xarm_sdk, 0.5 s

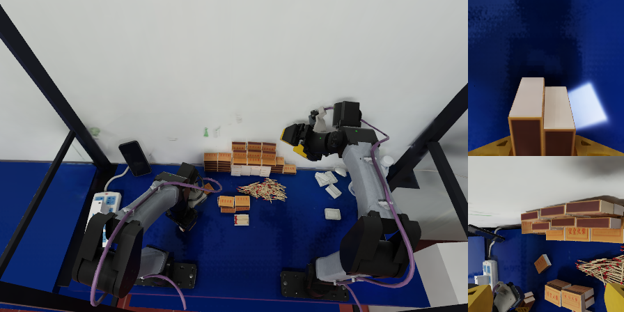R 357 -130 251, 42 66 -63, 2 -70 -72, 67. L 163 191 41, -3 1 -100, -51 -86 1, 28. Camera -133 26 881, 56 2 -83, 7 -100 3
right.set_servo_cartesian([357.1, -130.4, 251.3, -131.3, -17.7, -17.5])
right.set_gripper_position(612)
left.set_servo_cartesian([162.6, 191.3, 40.6, 179.5, 1.4, -31.0])
left.set_gripper_position(254)

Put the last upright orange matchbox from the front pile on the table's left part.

right.set_servo_cartesian([356.1, -130.8, 250.2, -131.6, -17.7, -17.5])
right.set_gripper_position(601)
left.set_servo_cartesian([166.4, 189.8, 30.3, 179.7, 0.4, -29.9])
left.set_gripper_position(227)
